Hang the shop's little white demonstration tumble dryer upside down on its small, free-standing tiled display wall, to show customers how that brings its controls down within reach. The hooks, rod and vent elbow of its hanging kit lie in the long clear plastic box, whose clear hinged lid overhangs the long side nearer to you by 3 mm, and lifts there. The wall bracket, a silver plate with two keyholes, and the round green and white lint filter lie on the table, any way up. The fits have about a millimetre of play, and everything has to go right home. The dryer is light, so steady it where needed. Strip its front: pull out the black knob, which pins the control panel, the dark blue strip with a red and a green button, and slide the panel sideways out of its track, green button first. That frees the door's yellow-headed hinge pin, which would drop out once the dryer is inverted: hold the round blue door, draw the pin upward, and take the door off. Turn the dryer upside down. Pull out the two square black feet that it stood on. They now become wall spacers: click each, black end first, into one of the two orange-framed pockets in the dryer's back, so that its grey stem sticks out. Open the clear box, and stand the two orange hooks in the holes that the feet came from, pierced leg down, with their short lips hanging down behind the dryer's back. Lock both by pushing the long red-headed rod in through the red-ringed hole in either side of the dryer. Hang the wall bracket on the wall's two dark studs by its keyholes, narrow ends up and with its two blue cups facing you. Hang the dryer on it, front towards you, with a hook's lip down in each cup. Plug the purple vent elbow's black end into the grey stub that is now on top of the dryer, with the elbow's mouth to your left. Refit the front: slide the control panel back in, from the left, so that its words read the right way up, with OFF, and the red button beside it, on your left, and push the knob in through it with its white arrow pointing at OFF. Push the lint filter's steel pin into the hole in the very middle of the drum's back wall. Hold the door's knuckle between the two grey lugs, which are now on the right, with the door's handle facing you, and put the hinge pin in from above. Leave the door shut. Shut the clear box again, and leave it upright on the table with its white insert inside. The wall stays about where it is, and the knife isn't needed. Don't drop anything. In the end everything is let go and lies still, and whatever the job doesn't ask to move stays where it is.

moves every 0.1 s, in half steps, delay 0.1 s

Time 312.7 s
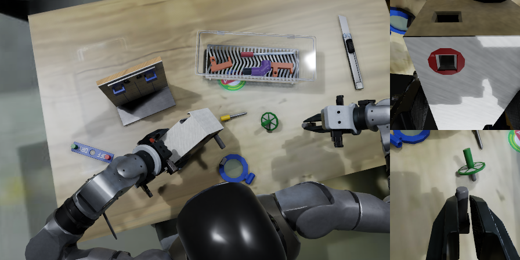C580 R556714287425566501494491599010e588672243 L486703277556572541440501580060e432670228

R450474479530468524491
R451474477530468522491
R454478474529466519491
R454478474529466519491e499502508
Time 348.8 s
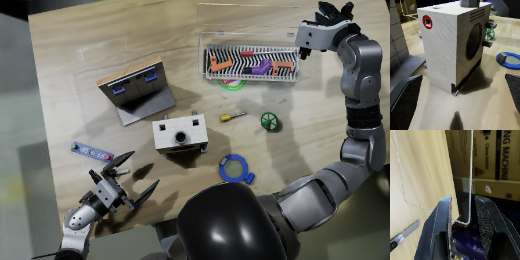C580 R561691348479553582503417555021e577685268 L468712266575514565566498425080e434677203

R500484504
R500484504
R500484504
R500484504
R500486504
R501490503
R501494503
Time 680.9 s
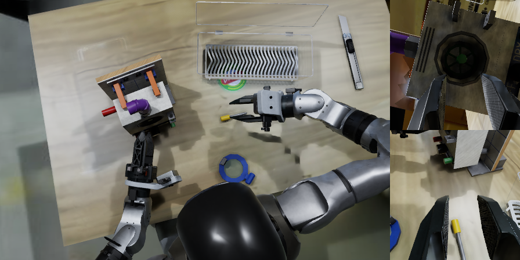C580 R515709295409541504500491600025e582663267 L469709283514491599524597505032e442694201

R523516507507504486500 L531506486478530496500
R519514505507504488500 L528504493482526497500
R516514508504502484500 L530504494477528498500
R516516508503498482500 L533506493472532500500
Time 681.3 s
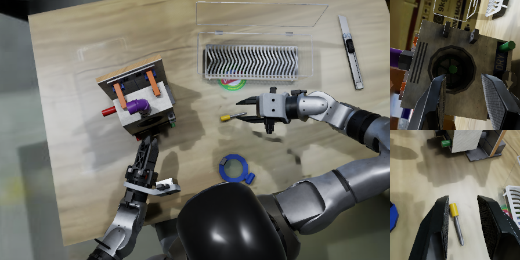C580 R518711296413549507501488599025e581659267 L473710281528502596524597491033e438688201

R518518509500496478500 L534506489469536503500
R518520509498496476500 L537508488467536503500
R517518511497494473500 L537508486464534504500
R515516510496494475500 L537508486464534506500
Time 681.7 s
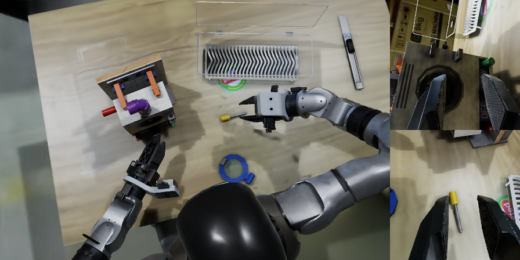C580 R521714297419559504497488599025e580657268 L478711280546519586517594470033e435682203

R515516510495492474500 L535508485464532506500
R514516509495492474500 L533510485463532508500
R514516509495492474500 L532512484460530509500
R516518508493492474500 L532512484460528511500e499508532
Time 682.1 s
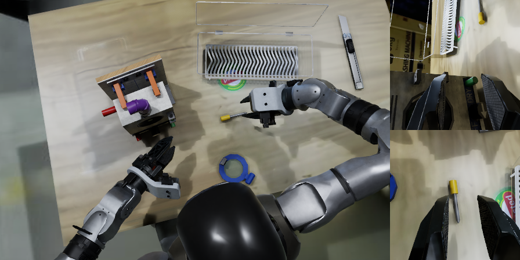C580 R522716298428569498489491599025e580658269 L484711278560538570504586450033e433680208

R516518508492492476500 L530516483458526510500e501512537
R516516508492492476500 L526512486459524512500
R520518510493492474500 L523510489460524515500
R518516509493492474500 L527514485458524514500
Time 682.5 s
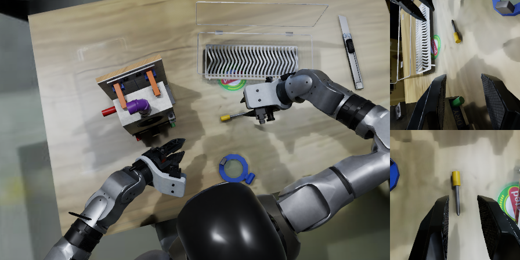C580 R522717298438577490481497598026e579662271 L490713276567556549488573433033e433681216

R514514507494496481500 L525520484456522515500
R513510505498500489500 L523520485457520518500
R509506505 L512514490470510512500
R504500506 L512512490470510512500
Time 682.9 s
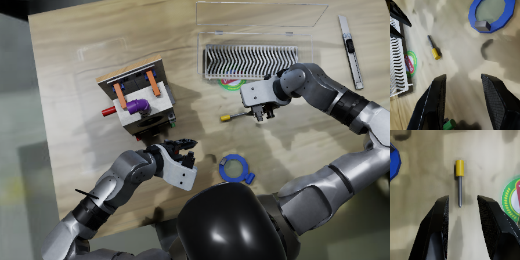C580 R524719299445583486477502597026e578665273 L496715274567570525472555421033e435682227

R502500507 L514514490469512514500
R502498507 L515510495474510512500
R502498507 L511512493474508514500
R502498507 L513510494474508514500
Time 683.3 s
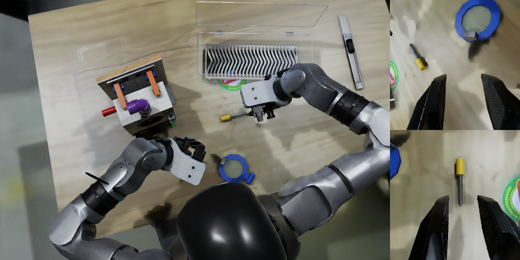C580 R524719299446583486477502597026e578665273 L499717272563577509463540416033e438682235

R502498507 L516508497474510514500
R502498507 L505508498479504509500
R502498507 L507506498484504509500
R502498507 L509506499486504510500
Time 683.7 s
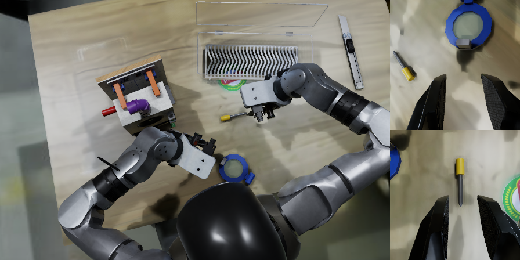C580 R524719299446583486477502597026e578665273 L501719271558582496456527414033e442682241

R500498504 L513504500485506511500
R499498504 L511504500484506509500
L506504500486504510500
L506502500488504508500
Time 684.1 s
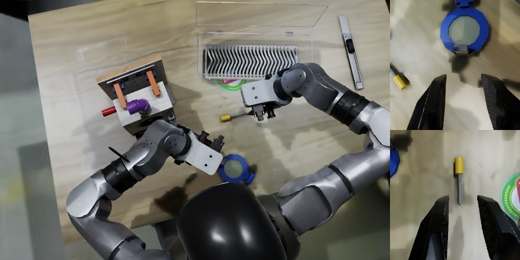C580 R525719299446583486477502597026e578665273 L504720271553584487452518414033e445682246

L506502500491502507500
L506502502492502505500
L506500502492502505500
L507500503491504507500
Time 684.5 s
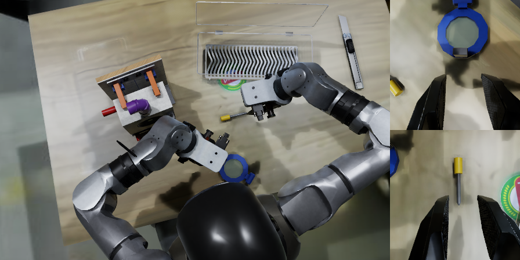C580 R525719299446583486478501597026e578665273 L506721270550585482450511414033e448681249

L507500503491504507500e516480521
L507500503491502507500e516478521
L506500502491502507500
L510502502492502505500
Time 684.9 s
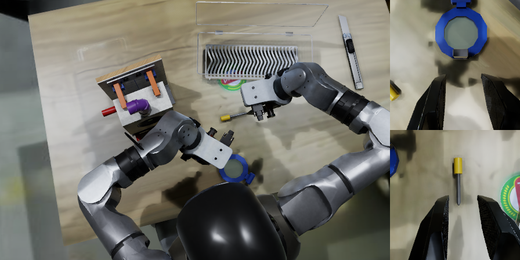C580 R524719299446583486478501597026e578665273 L507722270545586477447505415033e450679252

L509500504492502505500
L505498504492502505500
L501496503495502502500
L499494504e502484507
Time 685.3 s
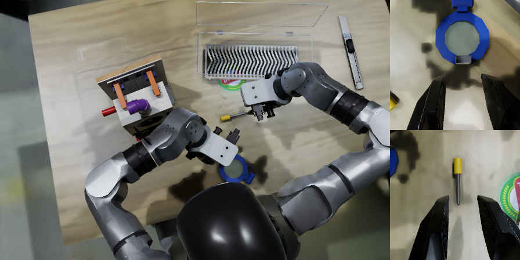C580 R524719299446583487478501597026e578665273 L509723270543586473446500416033e453679254

L499494502e500484504
L499494504
L501494503
L500492504
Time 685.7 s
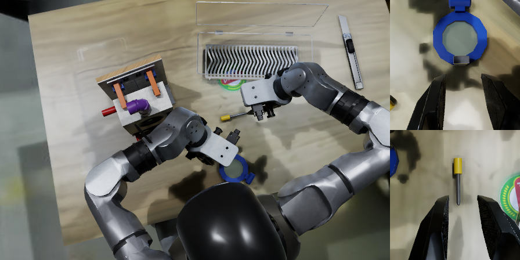C580 R524719299446583487478501597026e578665273 L508723270542586472445499416033e453678254

L500492506
L500492506
L500492504
L500492504
L500492504
L500492504
L500492504
L504496501
L509504499
L511508498
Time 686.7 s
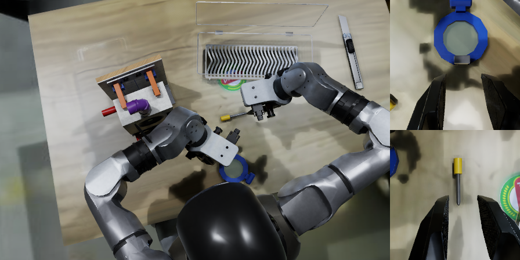C580 R524719299446583487478501597026e578665273 L509723270542586472446499416033e454678255

L512510496
L507510498
L504506500
L504506501
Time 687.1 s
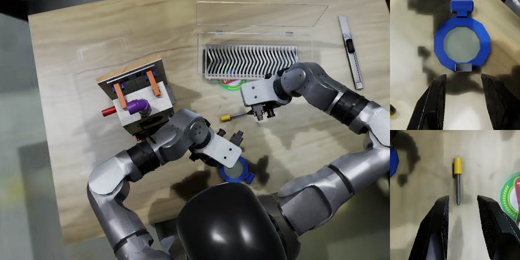C580 R524719299446583487478501597026e578665273 L511725269543586471446499416033e455679255

L504508501
L504510500
L504510501
L504508500502500501500
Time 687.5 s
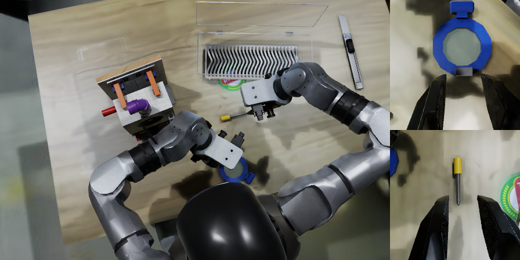C580 R524719299446583487478501597026e578665273 L511726269543586471446499416033e455679255

L504508501
L504508501
L504508500
L504510501
